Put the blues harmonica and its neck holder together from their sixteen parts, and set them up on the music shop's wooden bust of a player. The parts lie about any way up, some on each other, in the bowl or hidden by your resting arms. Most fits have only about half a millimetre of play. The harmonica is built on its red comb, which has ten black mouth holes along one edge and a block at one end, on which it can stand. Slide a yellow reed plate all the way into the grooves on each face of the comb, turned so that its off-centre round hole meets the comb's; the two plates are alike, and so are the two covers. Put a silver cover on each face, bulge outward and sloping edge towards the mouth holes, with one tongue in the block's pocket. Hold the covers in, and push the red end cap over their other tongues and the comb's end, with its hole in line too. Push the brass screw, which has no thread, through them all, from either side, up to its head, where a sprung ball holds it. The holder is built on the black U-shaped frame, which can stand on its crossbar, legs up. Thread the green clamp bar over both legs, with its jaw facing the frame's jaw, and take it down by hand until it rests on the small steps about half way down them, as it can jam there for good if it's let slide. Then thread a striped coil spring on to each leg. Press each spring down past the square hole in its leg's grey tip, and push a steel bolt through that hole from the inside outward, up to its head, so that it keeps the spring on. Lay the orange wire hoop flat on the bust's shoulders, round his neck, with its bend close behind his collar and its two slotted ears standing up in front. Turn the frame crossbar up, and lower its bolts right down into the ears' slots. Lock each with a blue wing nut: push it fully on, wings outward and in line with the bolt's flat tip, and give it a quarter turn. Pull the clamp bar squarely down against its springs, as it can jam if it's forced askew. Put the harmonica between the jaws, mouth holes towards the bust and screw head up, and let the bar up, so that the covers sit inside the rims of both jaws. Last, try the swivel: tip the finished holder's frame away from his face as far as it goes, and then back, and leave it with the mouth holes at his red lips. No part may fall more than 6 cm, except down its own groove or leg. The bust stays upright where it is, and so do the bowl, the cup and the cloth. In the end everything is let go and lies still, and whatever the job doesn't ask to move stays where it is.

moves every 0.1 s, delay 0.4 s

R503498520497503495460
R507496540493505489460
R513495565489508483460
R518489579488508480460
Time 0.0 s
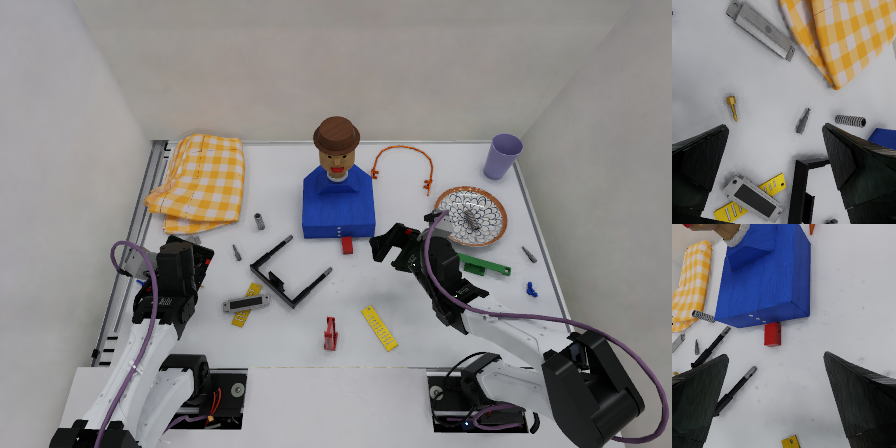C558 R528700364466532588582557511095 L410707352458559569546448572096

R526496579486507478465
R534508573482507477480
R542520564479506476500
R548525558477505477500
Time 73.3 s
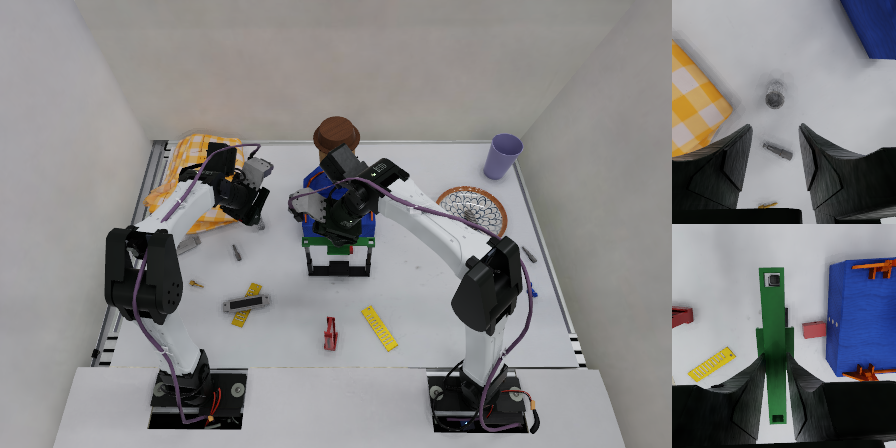C558 R495689358450587501502499600020 L441711390529586541582500443049

hold
R502503501
R502505502
R503508503
R502508502
R503508501
R503509500
R503509498
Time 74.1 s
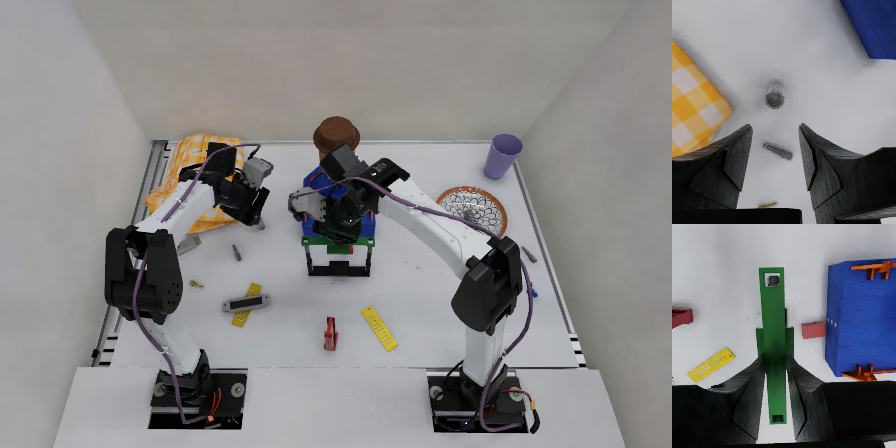C558 R495689358450586502502499600020 L441711390529586541582500443049

R503509498
R503509498
R503508498
R502506498
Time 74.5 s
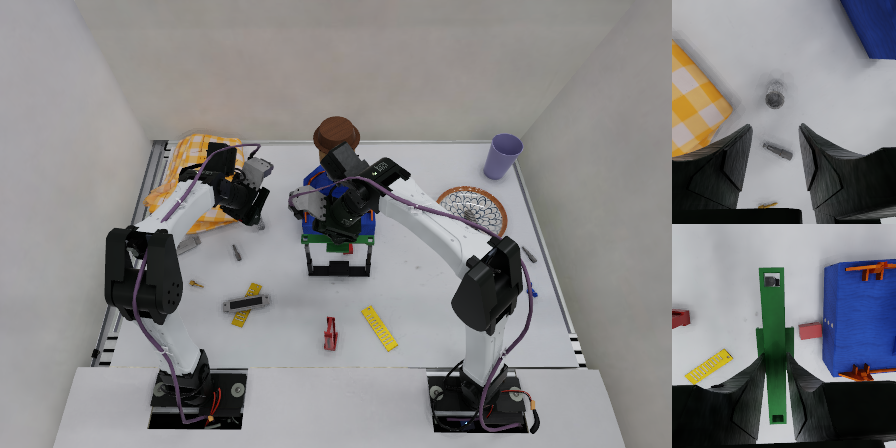C558 R495689359449586503502498600020 L441711390529586541582500443049

R501503498
hold
hold
hold
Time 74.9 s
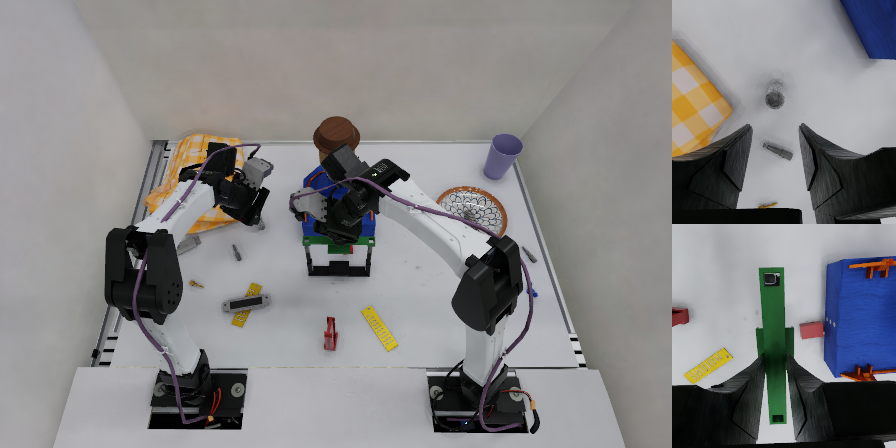C558 R496690359450587502502499600020 L441711390529586541582500443049

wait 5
R498499498
R496500497
R497501497
R498502498
R499503499
R498503499
R499505500
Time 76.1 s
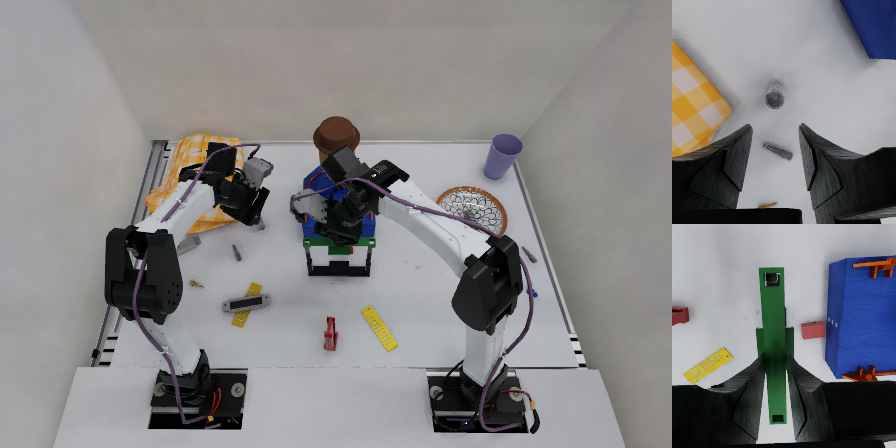C558 R496691359450587501501499600020 L441711390529586541582500443049

R500508500
R500500500
hold
hold
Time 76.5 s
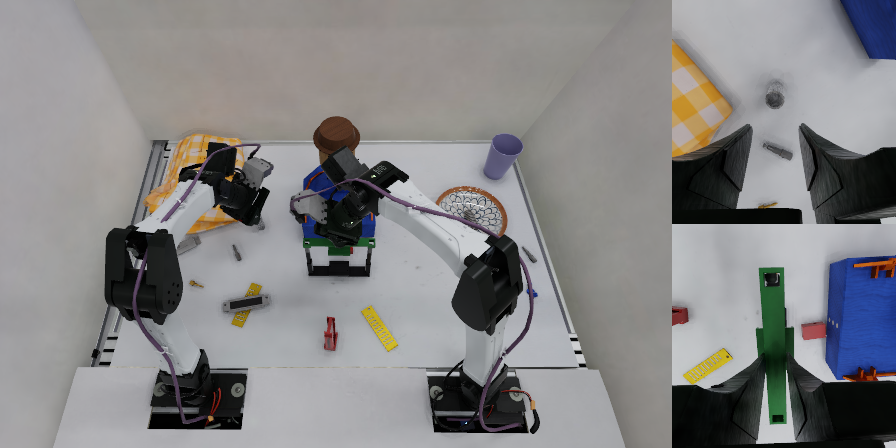C558 R496692359450587501501499600020 L441711390529586541582500443049

hold
hold
R499499499
hold
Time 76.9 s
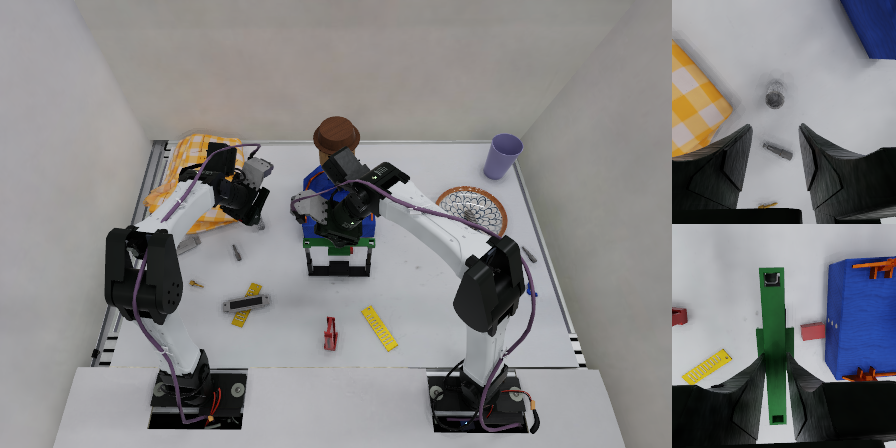C558 R496692359450586502501499600020 L441711390529586541582500443049

R499499499
R499500499
R499501499
R498501498
R498501498
R498501498
R499502498
R498501498
R499501498
R499501499
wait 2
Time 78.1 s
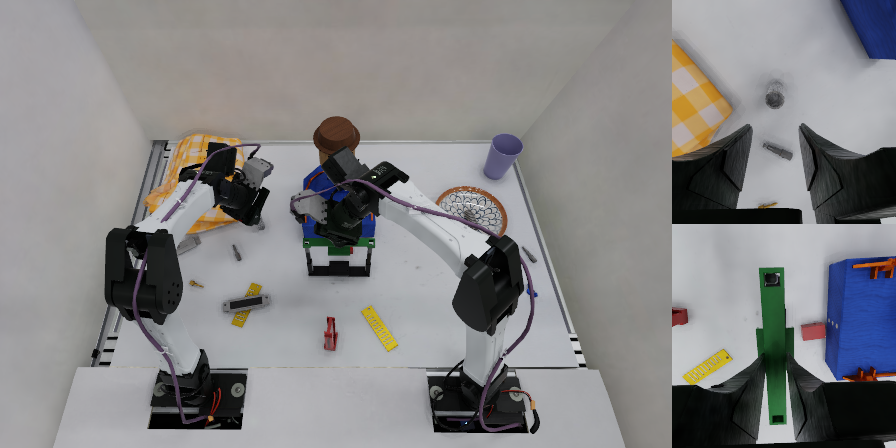C558 R496692359450586502502499600020 L441711390529586541582500443049

hold
R501501502
R502502503
R502505503
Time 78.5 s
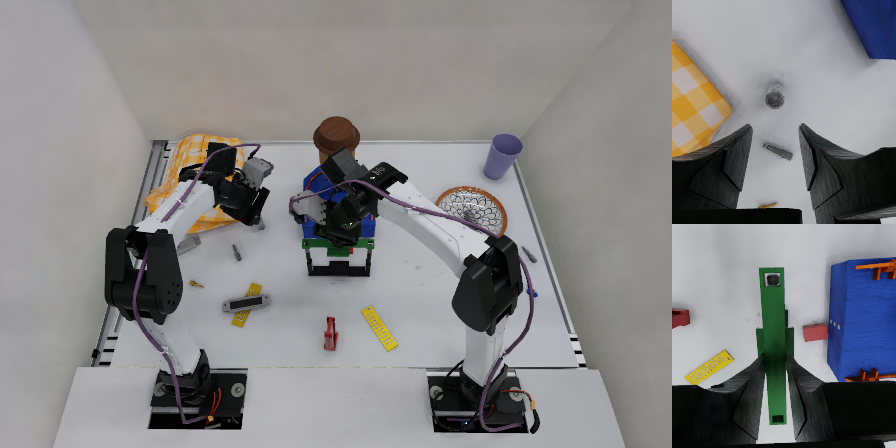C558 R495692359450586501502500600020 L441711390529586541582500443049

R502508503
R502510503
R502511503
R502511503
R502509503
R502509503
R501508504
R502507504
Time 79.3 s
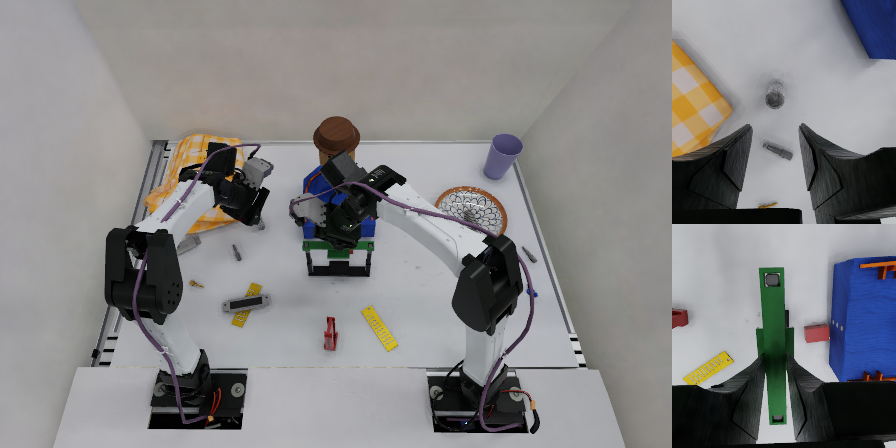C558 R495695358450587501502500600020 L441711390529586541582500443049

R502507504
R502508504
R502508503
R502508503
